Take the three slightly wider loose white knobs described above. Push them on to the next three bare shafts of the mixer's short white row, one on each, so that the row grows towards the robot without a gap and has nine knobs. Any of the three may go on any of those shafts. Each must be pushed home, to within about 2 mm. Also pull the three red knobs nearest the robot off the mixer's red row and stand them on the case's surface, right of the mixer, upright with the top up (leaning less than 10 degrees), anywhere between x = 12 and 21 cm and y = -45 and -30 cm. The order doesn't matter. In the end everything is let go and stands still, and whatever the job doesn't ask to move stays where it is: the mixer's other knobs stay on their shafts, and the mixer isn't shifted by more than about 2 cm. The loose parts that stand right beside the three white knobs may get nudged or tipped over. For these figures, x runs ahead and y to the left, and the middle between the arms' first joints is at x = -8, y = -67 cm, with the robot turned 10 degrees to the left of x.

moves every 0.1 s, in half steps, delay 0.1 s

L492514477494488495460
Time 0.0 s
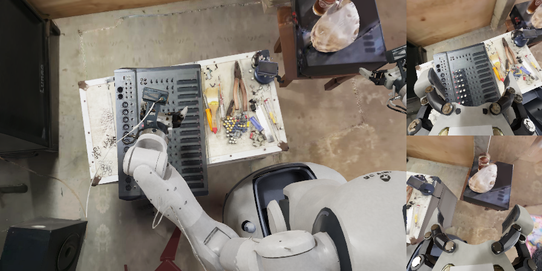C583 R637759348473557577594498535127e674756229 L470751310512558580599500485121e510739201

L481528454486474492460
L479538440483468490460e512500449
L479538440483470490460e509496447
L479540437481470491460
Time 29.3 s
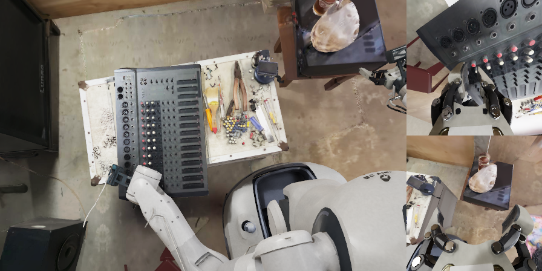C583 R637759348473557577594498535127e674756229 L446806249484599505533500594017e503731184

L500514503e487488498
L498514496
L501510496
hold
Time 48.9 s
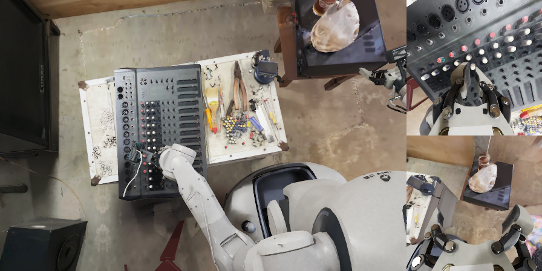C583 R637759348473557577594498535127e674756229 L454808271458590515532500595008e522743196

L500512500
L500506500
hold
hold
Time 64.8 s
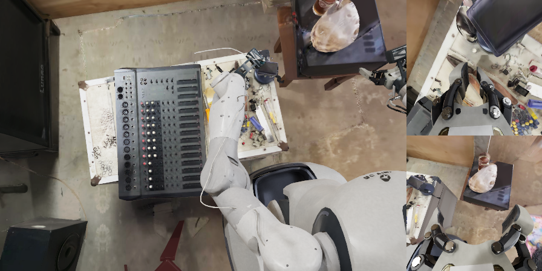C583 R637759348473557577594498535127e674756229 L538812350531584545570512430015e514725250

L514510518
L518510516
L513506512
L509506509
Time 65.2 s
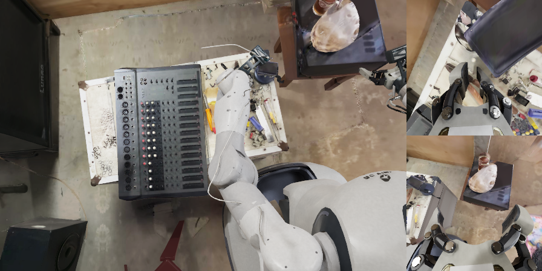C583 R637759348473557577594498535127e674756229 L541814353531584545570512430015e520724255

L507508510
L507510508
L505512506
L505512506
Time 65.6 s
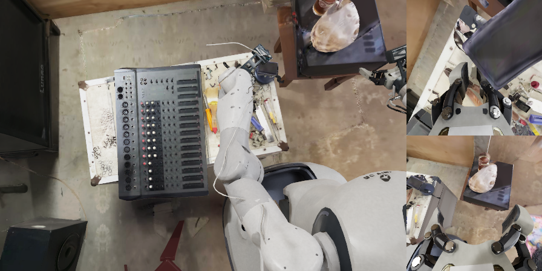C583 R637759348473557577594498535127e674756229 L543815355531583546570512430015e523723257

L502508501
hold
hold
hold
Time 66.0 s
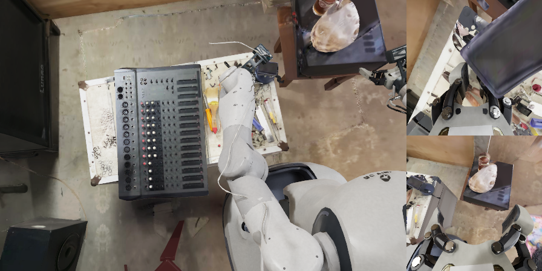C583 R637759348473557577594498535127e674756229 L543816355531584545570513430015e525722259

hold
L498502499497500500486
L498502499497500500486
L500498503500500500493
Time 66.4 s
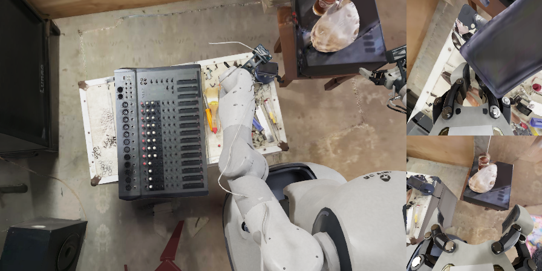C583 R637759348473557577594498535127e674756229 L543816355530584545570512430008e525722259

L502498501500500500493
L500500500500500500493
L488486489
L479468482
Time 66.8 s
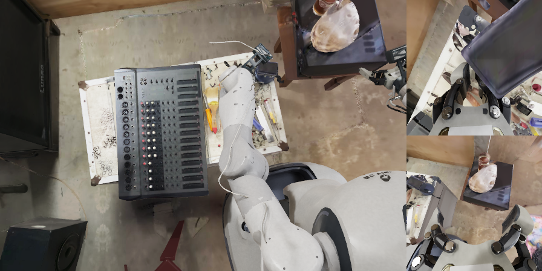C583 R637759348473557577594498535127e674756229 L541814353530585544570512430008e520723255

L462448470501494498493
L458434462501490498493
L453446456501480498493
L456460455502470497493
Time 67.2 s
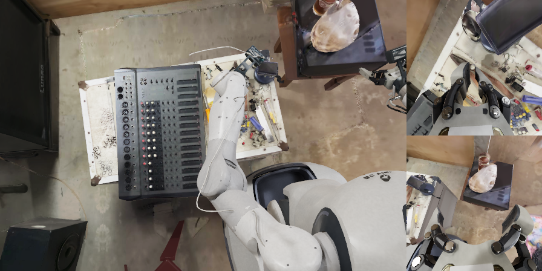C583 R637759348473557577594498535127e674756229 L532804346525584548578512439008e508727243

L474480464500478497493
L469488460500478497493
L460486456501470498493
L462494460498476499493
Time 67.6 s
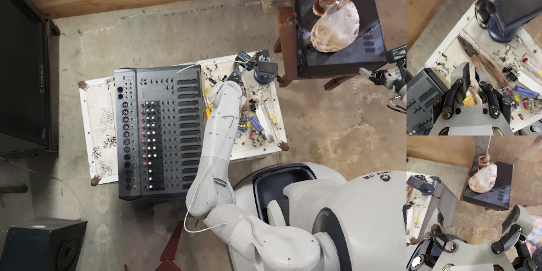C583 R637759348473557577594498535127e674756229 L525801339517584551588511453008e503729232

L469494460500476497493
L459490455500468497493
L465496460500476497493
L467496461501478498493
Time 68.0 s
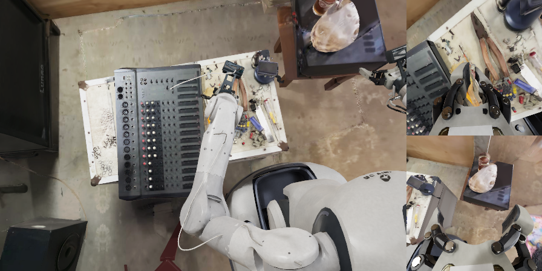C583 R637759348473557577594498535127e674756229 L518800331509584553595509470008e499731222

L457494454500470497493
L465496460498476499493e500508456
L466494462501476498493e503508455
L459492455501468496493
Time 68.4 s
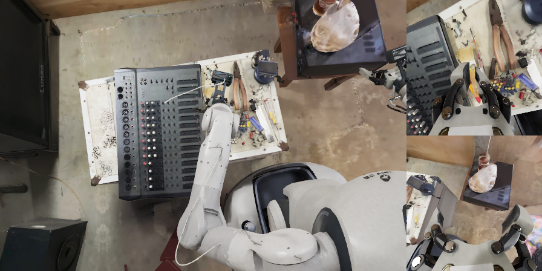C583 R637759348473557577594498535127e674756229 L511799323499584554599508488008e498731213

L463496458500476497493
L464494461501476498493
L457494454500470497493
L464496461500476497493
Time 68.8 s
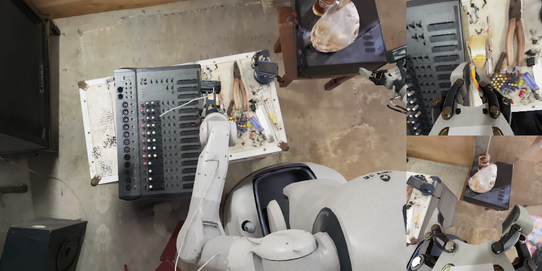C583 R637759348473557577594498535127e674756229 L502798314490584553599507509008e498731205

L464496461501476498493
L455496453501470498493
L465500460500476497493
L464500461501476498493
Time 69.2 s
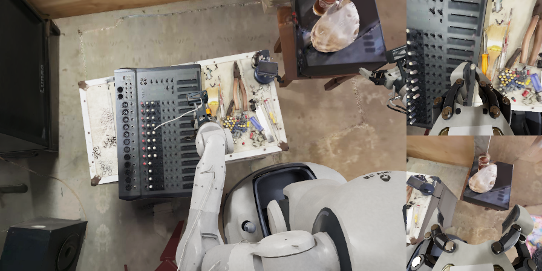C583 R637759348473557577594498535127e674756229 L494798305480584550596505528008e498730197

L454498454501468498493
L464500461501476498493
L465500460501476498493
L455500453501468498493
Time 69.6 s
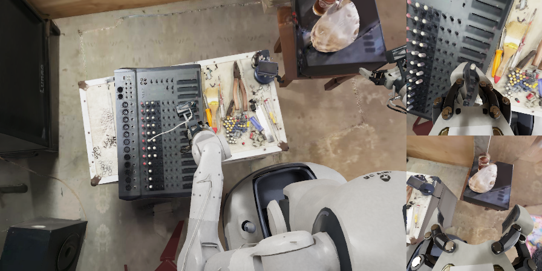C583 R637759348473557577594498535127e674756229 L487798298473584547590504544008e499730192

L464500461500476497493
L466500462501476498493
L455500453501468498493e526510472
L467502461501476498493e527510477
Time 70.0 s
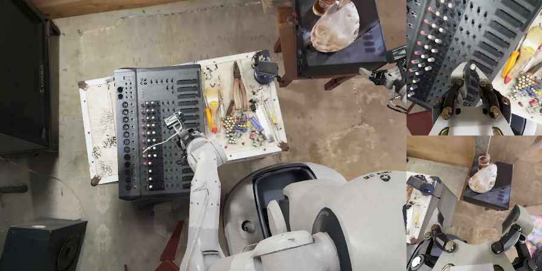C583 R637759348473557577594498535127e674756229 L478798289464584541579504561008e501730187

L464500461502474497493
L455498453502468497493
L464500461501476498493
L464500461503476500493e532514486
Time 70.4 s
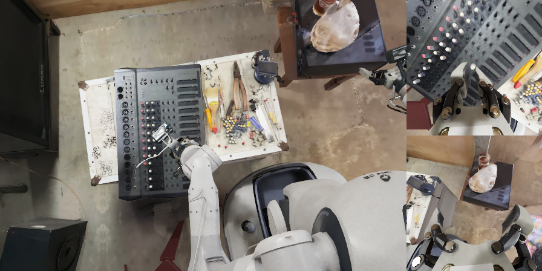C583 R637759348473557577594498535127e674756229 L470798281458584534565502576008e506732182

L455500453503468500493e542520486
L465502460501472498493
L466502462501476498493
L464502461501476498493
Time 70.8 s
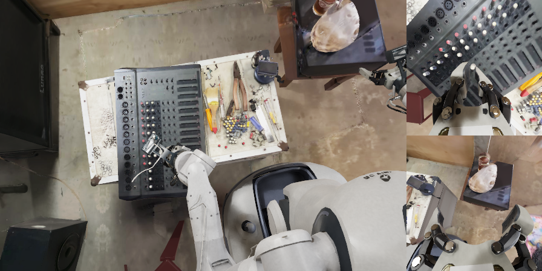C583 R637759348473557577594498535127e674756229 L464798274453584528552501585008e511734181

L462502460501476498493e539520501
L478500476501484498493e542524506
L489510485502486497493
L485514489503490500493
